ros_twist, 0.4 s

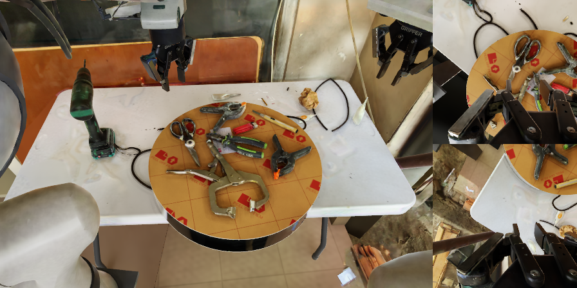R 422 -322 343, -1 0 -100, 73 69 -1, 31. L 434 158 289, -1 1 -100, 79 -61 -2, 48. Camera -116 -4 694, 66 7 -75, 10 -100 -1

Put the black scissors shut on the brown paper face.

right_twist: {linear: {x: 0.000, y: 0.000, z: 0.000}, angular: {x: 0.00, y: 0.00, z: 0.00}}
right_gripper: {position: 0.030}
left_twist: {linear: {x: -0.001, y: 0.000, z: -0.005}, angular: {x: 0.00, y: 0.00, z: -0.02}}
left_gripper: {position: 0.048}
